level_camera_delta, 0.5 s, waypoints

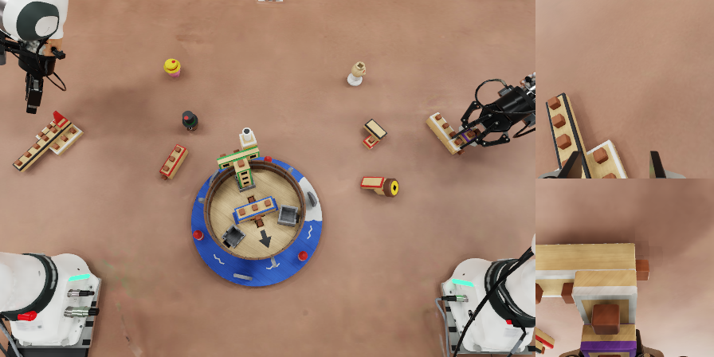R 526 778 375, -62 70 -34, 49 1 -87, 31. L -664 754 478, -51 71 -49, -44 28 85, 55. Camera 849, 0 95 32, 100 0 0

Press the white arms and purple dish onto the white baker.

R500496497500500500469 L511505418521451523501
